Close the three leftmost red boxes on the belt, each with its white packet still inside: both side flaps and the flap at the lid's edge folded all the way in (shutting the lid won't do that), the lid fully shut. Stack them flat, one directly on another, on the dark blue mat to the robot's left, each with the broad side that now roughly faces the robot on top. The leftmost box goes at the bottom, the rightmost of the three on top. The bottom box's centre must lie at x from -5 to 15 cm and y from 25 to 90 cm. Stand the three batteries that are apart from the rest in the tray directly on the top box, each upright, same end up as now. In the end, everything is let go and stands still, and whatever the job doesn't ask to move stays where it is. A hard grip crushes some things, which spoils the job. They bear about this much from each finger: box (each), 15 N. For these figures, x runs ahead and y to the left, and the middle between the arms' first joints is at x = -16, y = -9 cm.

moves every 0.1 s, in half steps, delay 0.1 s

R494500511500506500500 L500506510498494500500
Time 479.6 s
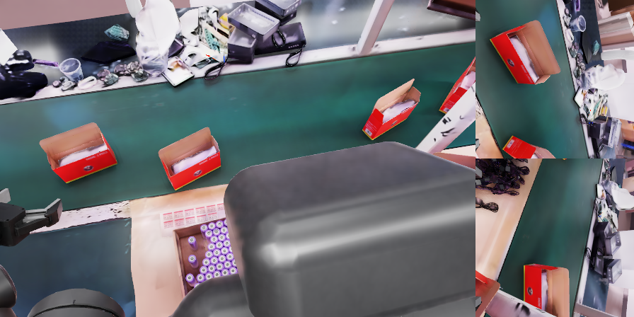C561 R609659334455559567584502554107e599640222 L397659322517558580598499480107e437650218

R488502520500514500500 L498512520498488500500
R481500525502516500500 L501514527498488500500
R479500527502516500500e502500502 L504514525496488499500
R482500523500512500500e512496500 L504512523498490500500
R483504517498510500500 L504510523498490500500e496502511
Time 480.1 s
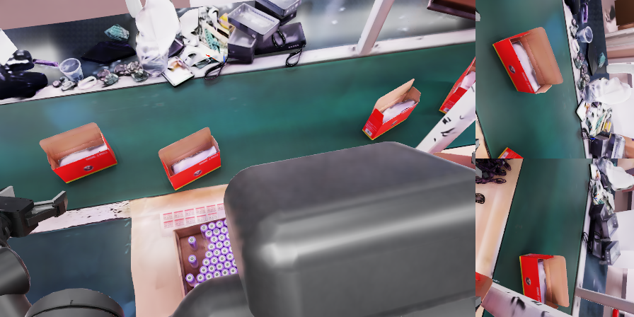C561 R607659339465559573590501543107e597641223 L396662327509560579599498490107e438652222

R482504523500514500500 L500514524498488500500e496502513
R479502527502516500500 L502512525498490500500
R479500527502516502500e499508514 L504514525496488499500
R482500523502512502500e508504512 L502516523496488499500
R486502522500512498500 L504514525498490500500
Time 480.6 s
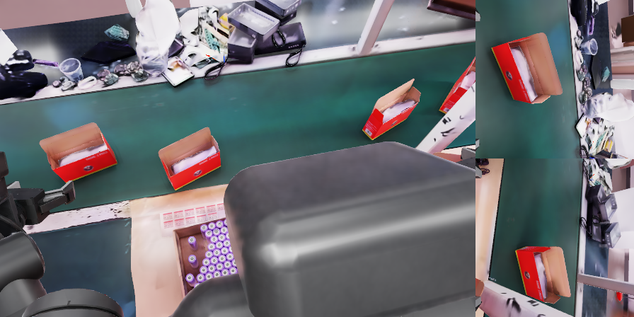C561 R603661345476559577596501530107e596644227 L395666332500562578600498501107e438653227

R483506525500514500500 L502516525498488500500
R479504527502514502500 L502516525496488497500
R481504527502516502500e490514523 L502516525496488497500e500504524
R483502525502514500500e498510520 L502512523498490500500e500502520
R486504524500512500500 L502514523498490500500
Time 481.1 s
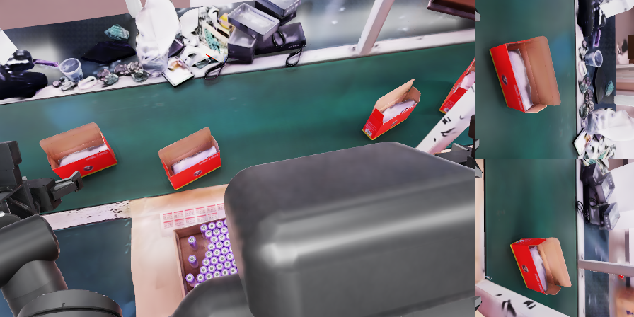C561 R601662351487559579599501515107e593648232 L395670338492564576599498512107e440655234

R483506525500512500500 L500516524496488499500
R483504527502514500500 L503516527496488497500
R481506527502516502500 L501514527498488500500
R484508523502514502500e488510522 L502514523498488500500
R484508523502512502500e496506520 L504514523496488497500
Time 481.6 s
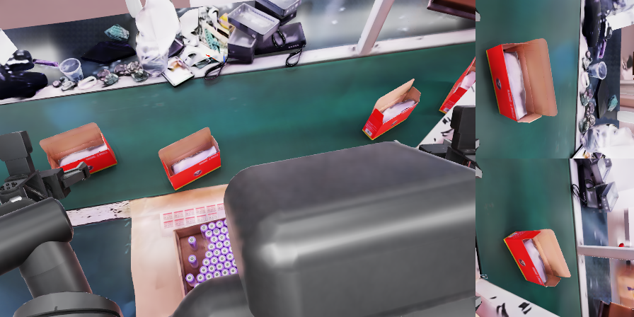C561 R597664358499559581600501501107e586652239 L395674344483566573597499524107e444656242

R490510523500514500500 L502514525496488499500e505500527
R483510525500514500500 L501514527498488500500e506500525
R483510527500516502500 L502516525498488500500
R486510524500514502500e488506522 L504516523498490498500
R486510524502512502500e497504516 L504516523496490497500
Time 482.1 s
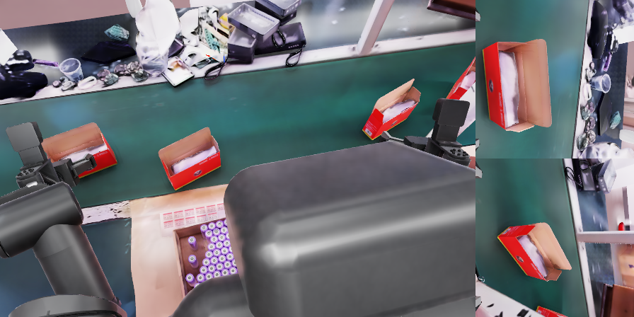C561 R595667363511559580599501486107e581654245 L395677350475568569594499535107e447656249

R494514523500514498500 L500514522496488499500
R485514526500516500500 L503514527496488499500
R483512527502514502500 L503516527496488499500e511496528
R487512524502512502500 L504514523498490498500e504496521
R490516521500514500500 L502508511
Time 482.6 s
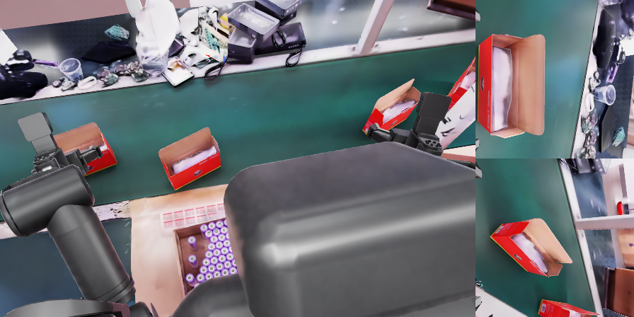C561 R594670368521559578596500474107e579655249 L394680355468570564590500544107e451656256

R490516523500514500500 L501502504
R486518524502514502500
R487516526502516502500
R488516520500512500500 Le485500491
R490516523500512500500 Le482500489
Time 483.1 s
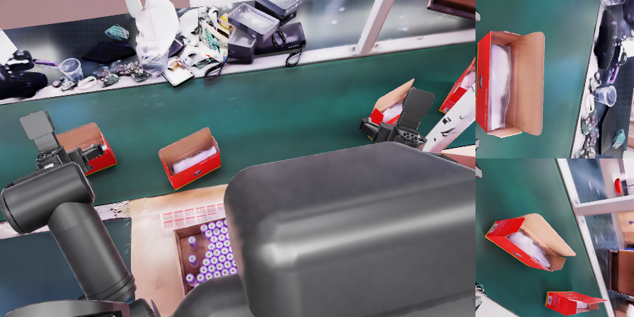C561 R592674374533558574592500460107e577656253 L395681357469570564589499545107e451655257

R492518521500514500500e502502523 L495502495
R490520523502514502500e502502525
R492520523500516500500
R490518521500514500500
R488516522502512502500e502500525 Le480498488
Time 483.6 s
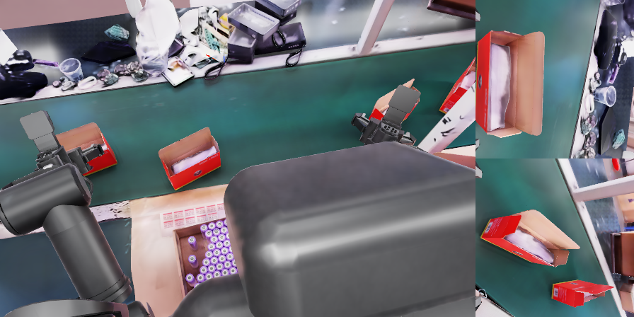C561 R591679379544558569585500447107e576656259 L395681356468571563589499545107e449655256

R494520519500514500500e508500526 Le476498486
R496520522500514498500 L494500497
R492520523500516500500
R492518519500514502500
R492518519500512500500e511498528
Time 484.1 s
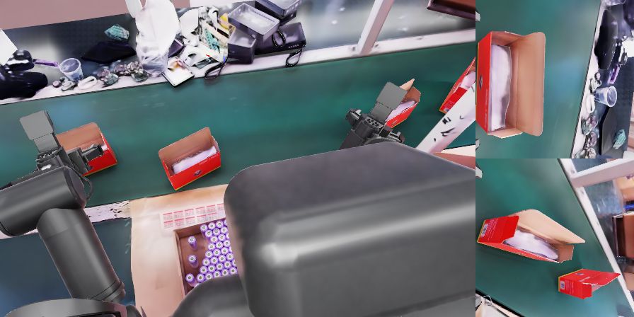C561 R591684383552558562577500436107e574656265 L394681356468571563589500545107e446655255

R497518518500514500500e517496530 Le478498488
R497518518500512500500 Le476496486
R495516515502510500500 L496502497
R496514513500510500500e510496524
R496514511500510500500e519494528
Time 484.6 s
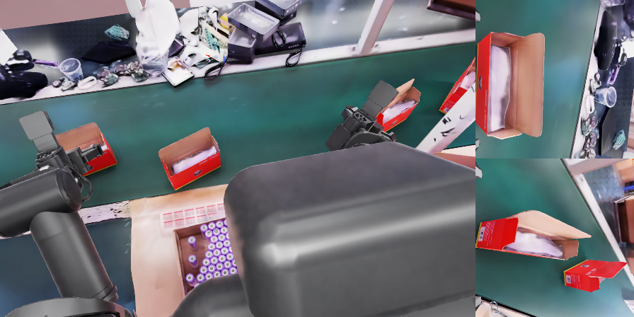C561 R590689387559558556569500427107e574656272 L394681356468571563589500545107e444655253

R500506512500506498500
R496510509500504500500 Le476496487
R498508510502506500500 Le472494485
R497510508500506500500e522494522 L494500497
R497508508500506500500e530492526
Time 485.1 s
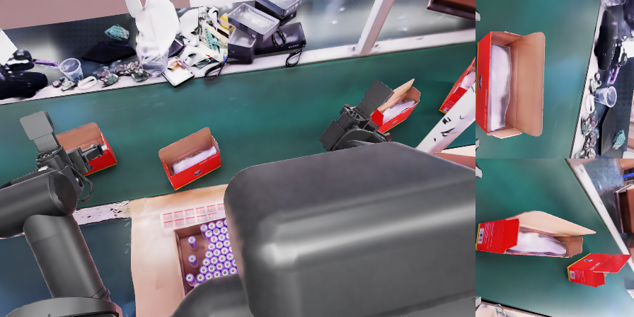C561 R590692388563559551563501422107e576655277 L394681356468571563589500545107e441654252

R502504511501504496500
R497506508500504500500
R497506506 Le476494487
R499504506500504500500e517494517 Le472494485
R499504506500506500500e521492520 L495502495
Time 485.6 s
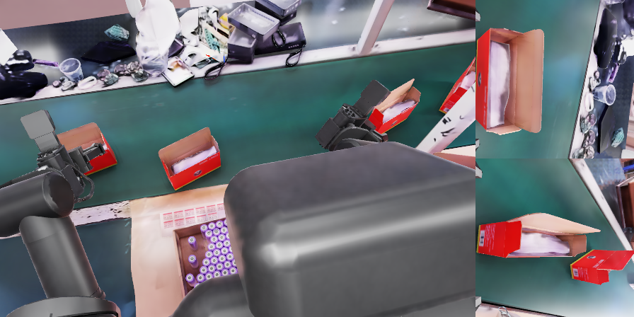C561 R590694390565559548560500420107e578654281 L394681356468571563589500545107e439654251

R501502508
R497504506502502498500
R499504506502504498500
R497506506500504500500 Le476492487
R497504506e507494518 Le474492487
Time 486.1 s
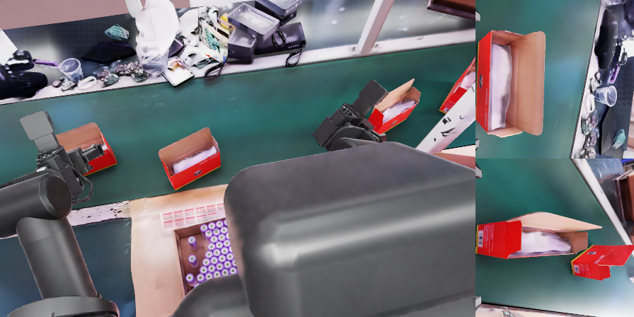C561 R591695391567557547557500418107e580653284 L395681356469571564589499545107e437653250

R499504506500504500500e511492518 L496504497
R501504506500504498500
R497502506
Le483494493
Le483494493
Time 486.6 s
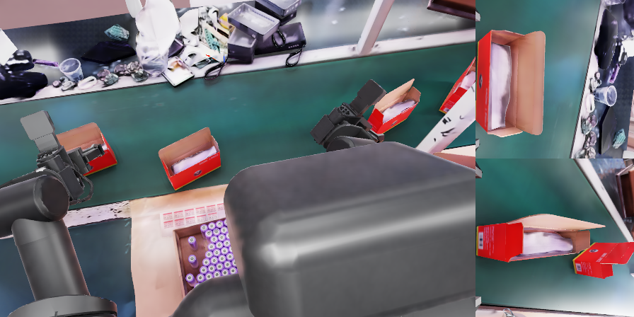C561 R591696392569557545555499416107e580652286 L395681357469571564589499545107e435653249

L496500497
hold
hold
hold
hold
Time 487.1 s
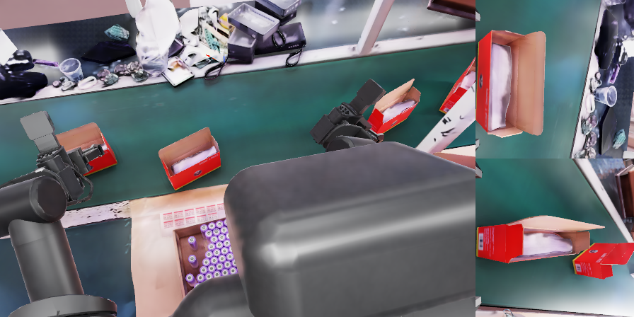C561 R591696392569557545555500416107e580652287 L395681356468571563589499545107e433652248

hold
hold
hold
R508502501500500500495
R518504503500502500495
R524504504500502500490
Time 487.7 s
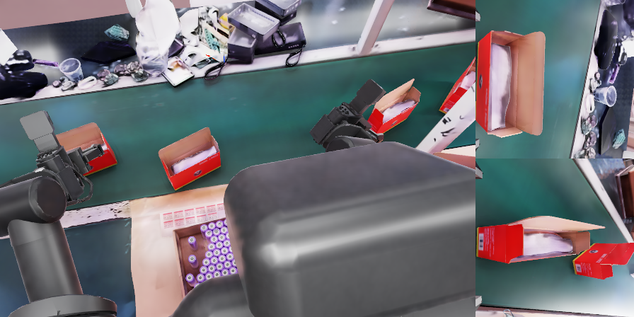C561 R591697392569557544555499416103e580652287 L395681356468571563589499545107e433652248

R526504505500502500490
R518502503500502500490
R515504505500502500490
R515508507502500502490e517494509
R513508506500500502490e519494509
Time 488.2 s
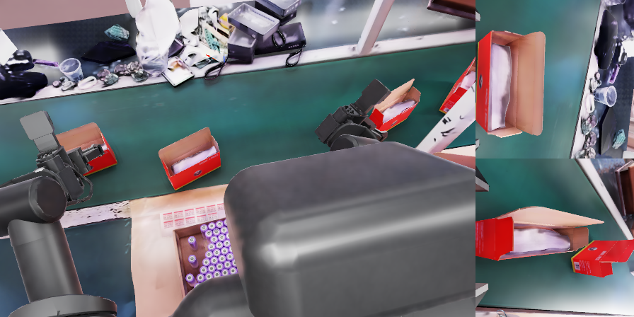C561 R595698393569558544553500415086e581651288 L395681356468571563589499545107e433652248

R513506506500500498490
R509506508500500500490
R511506506500500500490
R509504506500500500490
R509504504500500500490
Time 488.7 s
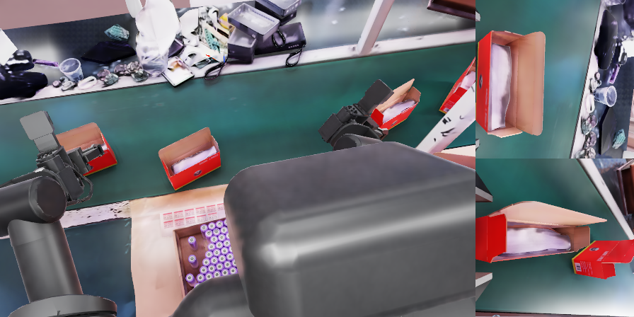C561 R597700395569558544554500416069e583650290 L395681356468571563589499545107e433652248

R511504504500500500490
R511504504500500500492
R511504504500500500495e513494508
R509504504e515494509
R508500503
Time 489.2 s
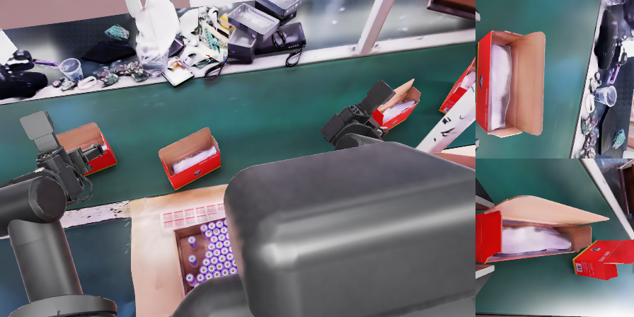C561 R599701395569558544554500416058e584650291 L395681356468571563589499545107e433652248

R502500500500500500495
R502500500500500500495
R502500500500500500490
R502500500500500500490
R502500500500500500490
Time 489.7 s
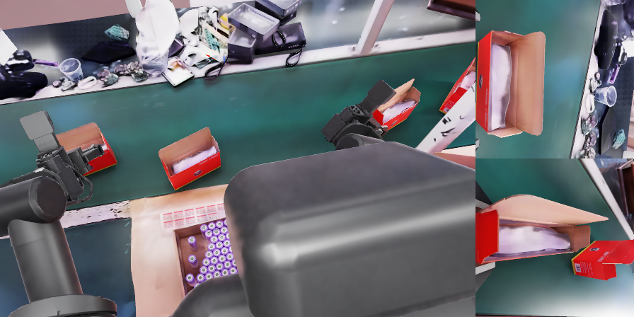C561 R599701396569558544554500416049e585649291 L395681356468571563589499545107e433652248

R502500500500500500490
R500500500500500500490
R500500500500500500495
R500500500500500500495
R500496500500500500495
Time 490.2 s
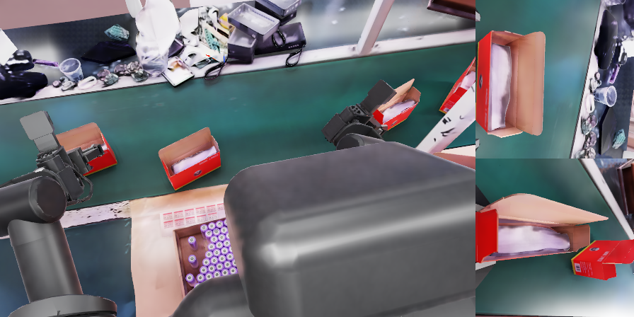C561 R599701396569558544554500416044e585649291 L395681356468571563589499545107e433652248

R500492500500500500505
R500486500
R500484500
R502490500
R502496498
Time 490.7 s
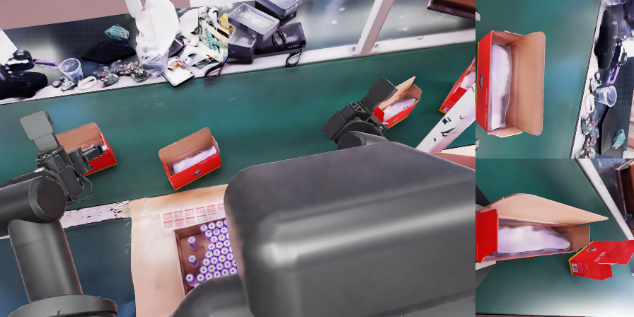C561 R599698396569558544554500416044e586649291 L395681356468571563589499545107e433652248

hold
hold
R491500496500498500500 L493506507
R479500492500496500500 L484514511
R471500491500494500500 L479514513500502502500
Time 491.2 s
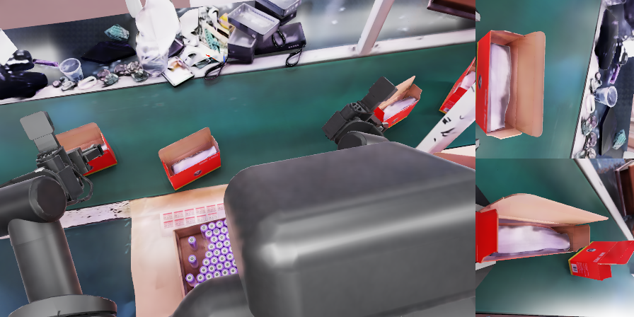C561 R598698395568558545555500416044e586649290 L393683357468571563589499545107e432652248

R475500491500494500500 L486508510
R477500492500494498500 L486510512
R473500491500494498500 L483512513500502500500
R467500490500492500500 L479514513500504500500e475488506
R475500491500494500500 L484508511
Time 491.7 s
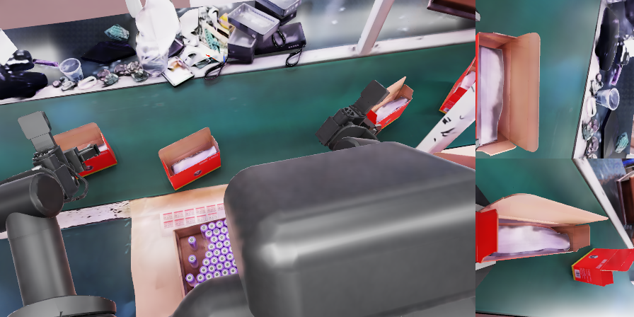C561 R592698394566557548559500419044e586650288 L389686360469571564590500544107e429650249

R477500492500494500500 L486510510
R473500491500494500500 L485512514
R467500490500492500500 L479514514
R475500491500494500500 L486508512
R475500491500494500500 L489506514
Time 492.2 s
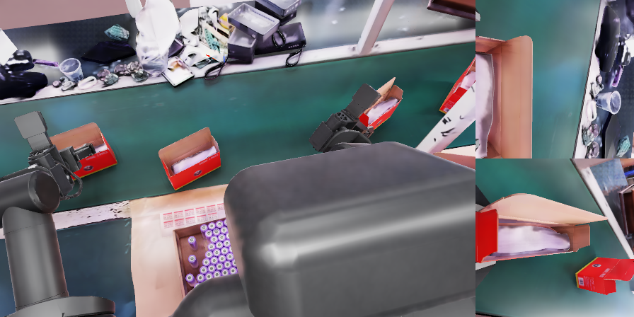C561 R586698392563558552563500422044e586651286 L385689362470571564590500543107e425648251

R473500491500494500500 L490506521
R467500490498492500500 L489508525
R467500490498492500500 L489508526
R469500490500492500500 L489508525
R469500490500492500500 L503506519
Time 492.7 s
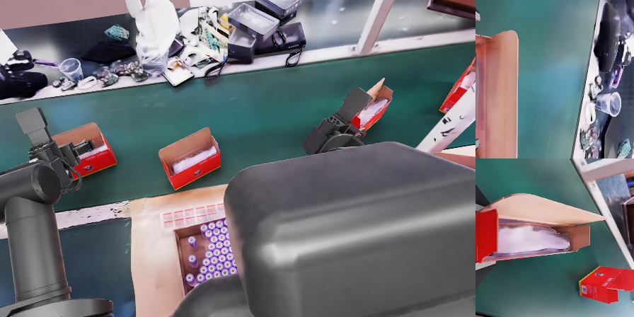C561 R580698390560558555567500426044e585652284 L383692367470571564590500543107e424647255

R467500490500492500500 L518504515
R473500491 L520502512
R473500491500494500500 L522502512
R471500491500494500500 L526504515
R473500491500494500500 L524504513
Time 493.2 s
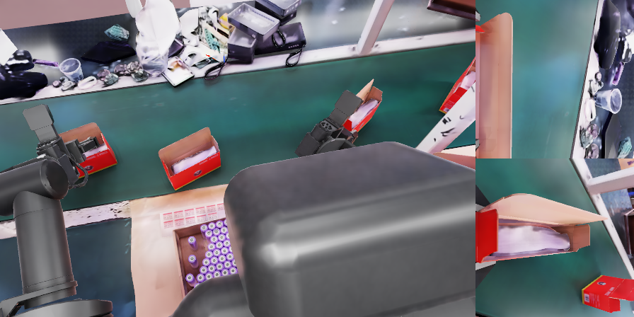C561 R573698388557558558571500430044e585653282 L385693370469571564590500543107e426647258

R473500491500494500500 L515490509
R471498491500492498500 L505478505
R467500490500492500500 L505468507
R468500488500492500500 L505468505
R469500490500492500500 L505468505
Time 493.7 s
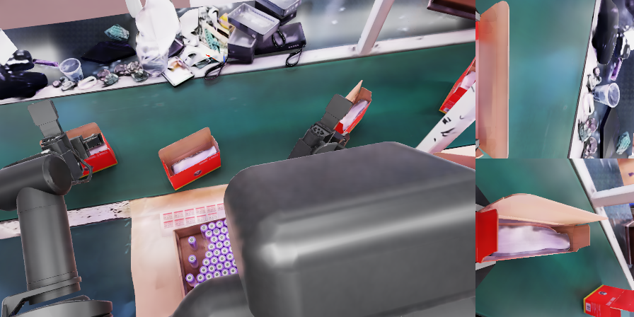C561 R566697386553558562576500435044e584653281 L388689371469571563590501543107e427647259

R467500490500492500500 L514478511
R467500490500492500500 L524488514
R467500490500492500500 L532494516
R467500490500494500500 L532494516
R477500492 L522492512
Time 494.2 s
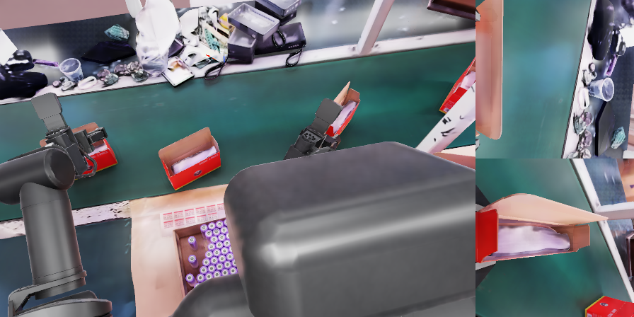C561 R560698384550558565579499439044e583654279 L392687373469571564590500543107e429648261

R477500492500494500500 L511506508
R473500491502492500500 L503520505
R467500490502492500500 L506530503
R477500492 L506524499
R475498493500494500500 L499516496
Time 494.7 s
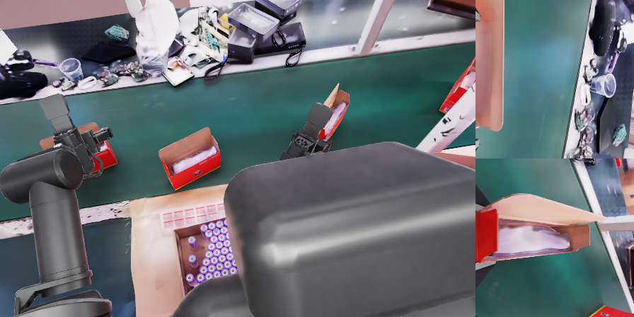C561 R554698382547557567582500443044e582654278 L394690374469570564590500543107e430648261

R473498491500494500500 L487510494
R467500490500492500500 L481510491
R475500491500494500500 L485506493
R475500491500494500500 L483506493
R471500491500494500500 L479508490
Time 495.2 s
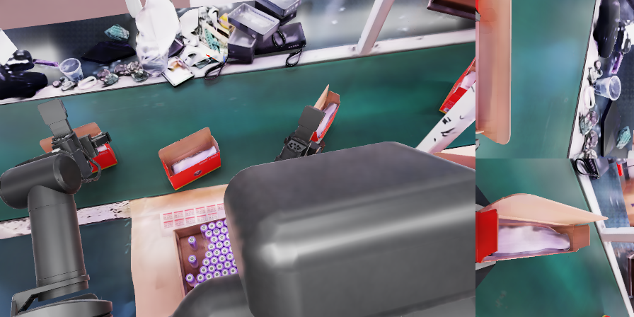C561 R548698380543557570585500447044e581654278 L392693373470571564591500542107e429648260

R465500490500492500500 L475510489
R475500493500494500500 L481508491
R477498494500494502500 L491510496
R475498491500494502500e503498505 L498514500
R471500491500494500500e501498504 L500512498
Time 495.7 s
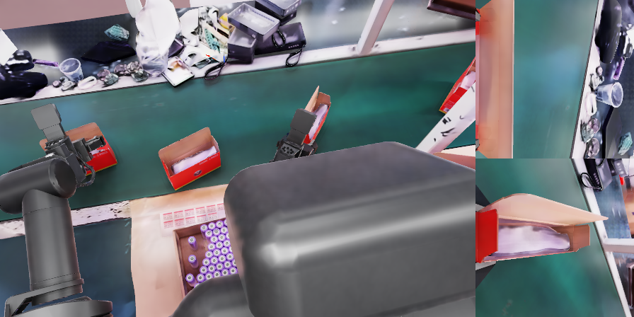C561 R542698378540558571587500452044e580654277 L388695372470570564590500543107e427647259

R475498493502494498500 L502504498
R472496495502494500500 L502492498
R469498492502492502500 L502480498
R467498492502492500500 L500470502
R467498490500492500500 L497466504
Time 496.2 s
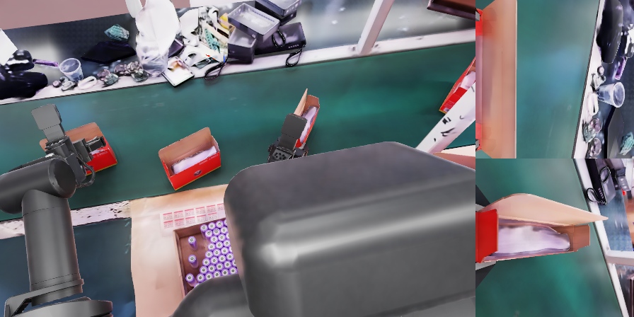C561 R535698376535557574590500457044e579654278 L388693371470571564590500543107e427647259

R465500490500492500500 L497464504
R467498492500492500500 L499464504
R467498492500492500500 L499462504
R474496495 L497470504
R472496495502494500500 L494476511
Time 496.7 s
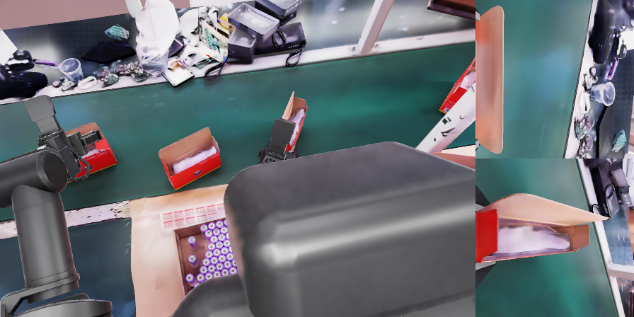C561 R529699374531558575593499462044e577655277 L388686371470571564590500543107e426647260

R470498495502494500500 L491480519
R467498492500492500500e496498509 L489480525
R467498492500492502500e498498512 L489482525
R469496494502492500500 L490482523
R469498492502492500500 L488482522
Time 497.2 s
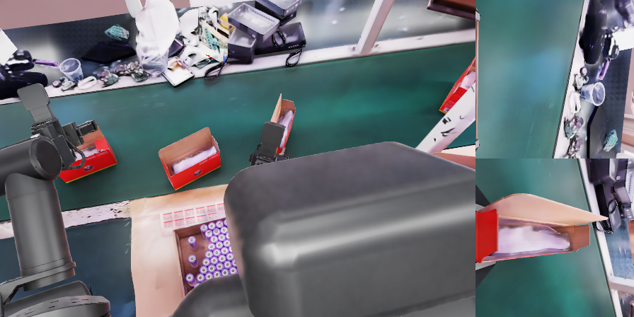C561 R522699371526558577595499468044e576655278 L386682376470571564590500543107e425644265

R467498492502492500500 L489482525
R467496492502494500500 L489482525
R476496496 L493486517
R488500500 L494502513
R496502501e504496511 L496518511
